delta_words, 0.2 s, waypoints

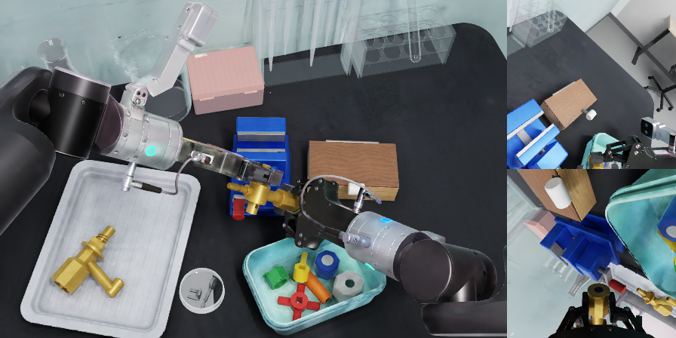R 47 733 408, -56 55 62, -32 55 -77, 23. L 10 688 425, 77 63 13, 56 -55 -62, 35. Camera 852, 0 85 53, 100 0 0

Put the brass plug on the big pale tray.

R tipaway 0 close 13 L right 3 down 2 tipaway 0 close 29
